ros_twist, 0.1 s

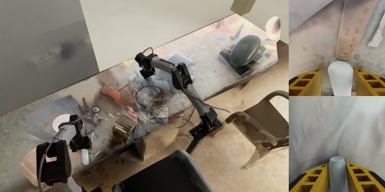R 547 -314 16, 27 -22 -94, -5 -98 21, 24. L 265 298 17, -8 2 -100, -33 -94 0, 44. Camera -194 189 1037, 48 -31 -82, -52 -85 2

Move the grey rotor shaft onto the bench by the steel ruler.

right_twist: {linear: {x: -0.003, y: -0.004, z: 0.000}, angular: {x: 0.00, y: 0.00, z: 0.00}}
right_gripper: {position: 0.000}
left_twist: {linear: {x: 0.000, y: 0.000, z: 0.000}, angular: {x: 0.00, y: 0.00, z: 0.00}}
left_gripper: {position: 0.044}
